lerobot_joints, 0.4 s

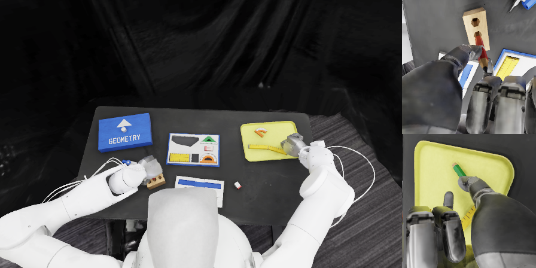R joints 97 -40 -84 51 -139 -48 -24, 549 -490 55, 63 -38 -68, -53 -85 -2, 20, tips -43 -82 197, -41 -107 196, -22 -77 99, -3 -78 93, 16 -85 82. L joints 87 -70 -14 124 -127 30 -1, 368 183 134, 14 24 -96, 80 -59 -3, 10, tips -43 82 193, -46 100 192, -28 75 100, -8 77 94, 9 86 86. Camera 78 -28 1154, 43 -1 -90, -1 -100 0
{"right_j1.pos": 97.3, "right_j2.pos": -39.5, "right_j3.pos": -84.2, "right_j4.pos": 51.3, "right_j5.pos": -139.0, "right_j6.pos": -48.2, "right_j7.pos": -24.1, "right_grip.pos": 21, "right_thumb_x.pos": -43.0, "right_thumb_y.pos": -81.8, "right_thumb_z.pos": 196.6, "right_index_x.pos": -41.3, "right_index_y.pos": -107.4, "right_index_z.pos": 195.8, "right_middle_x.pos": -22.3, "right_middle_y.pos": -77.1, "right_middle_z.pos": 98.7, "right_ring_x.pos": -2.7, "right_ring_y.pos": -78.1, "right_ring_z.pos": 93.0, "right_little_x.pos": 15.9, "right_little_y.pos": -85.0, "right_little_z.pos": 82.5, "left_j1.pos": 87.4, "left_j2.pos": -70.0, "left_j3.pos": -14.1, "left_j4.pos": 124.1, "left_j5.pos": -127.2, "left_j6.pos": 30.4, "left_j7.pos": -1.3, "left_grip.pos": 11, "left_thumb_x.pos": -43.5, "left_thumb_y.pos": 82.4, "left_thumb_z.pos": 193.0, "left_index_x.pos": -45.5, "left_index_y.pos": 100.4, "left_index_z.pos": 192.3, "left_middle_x.pos": -27.6, "left_middle_y.pos": 74.9, "left_middle_z.pos": 99.9, "left_ring_x.pos": -7.9, "left_ring_y.pos": 76.9, "left_ring_z.pos": 94.0, "left_little_x.pos": 9.4, "left_little_y.pos": 85.9, "left_little_z.pos": 86.2}

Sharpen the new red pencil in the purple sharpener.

{"right_j1.pos": 100.2, "right_j2.pos": -40.6, "right_j3.pos": -83.9, "right_j4.pos": 55.6, "right_j5.pos": -138.6, "right_j6.pos": -50.6, "right_j7.pos": -23.8, "right_grip.pos": 29, "right_thumb_x.pos": -44.2, "right_thumb_y.pos": -79.6, "right_thumb_z.pos": 197.6, "right_index_x.pos": -42.3, "right_index_y.pos": -110.4, "right_index_z.pos": 196.8, "right_middle_x.pos": -22.3, "right_middle_y.pos": -77.2, "right_middle_z.pos": 98.6, "right_ring_x.pos": -2.7, "right_ring_y.pos": -78.1, "right_ring_z.pos": 93.0, "right_little_x.pos": 15.9, "right_little_y.pos": -85.0, "right_little_z.pos": 82.5, "left_j1.pos": 86.6, "left_j2.pos": -70.0, "left_j3.pos": -12.9, "left_j4.pos": 122.4, "left_j5.pos": -122.7, "left_j6.pos": 27.3, "left_j7.pos": -1.2, "left_grip.pos": 1, "left_thumb_x.pos": -43.5, "left_thumb_y.pos": 82.4, "left_thumb_z.pos": 193.0, "left_index_x.pos": -45.5, "left_index_y.pos": 100.4, "left_index_z.pos": 192.3, "left_middle_x.pos": -27.6, "left_middle_y.pos": 74.9, "left_middle_z.pos": 99.9, "left_ring_x.pos": -7.8, "left_ring_y.pos": 76.8, "left_ring_z.pos": 94.2, "left_little_x.pos": 9.4, "left_little_y.pos": 86.0, "left_little_z.pos": 86.1}
